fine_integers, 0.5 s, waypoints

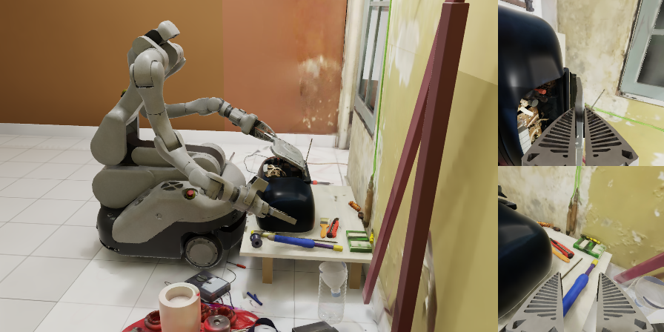R 547 -326 308, 80 33 -51, 46 -88 15, 66. L 464 182 472, 87 -28 -40, 44 7 90, 13. Camera 549 -1830 1065, -9 93 -34, 99 10 0
54657,-32644,30755,-25347,-7387,-15019,6592,46409,18244,47233,15290,13671,6691,1325

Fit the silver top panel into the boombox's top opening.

54569,-32691,30762,-25346,-7381,-15007,6533,46358,18190,43142,15299,13665,6850,0
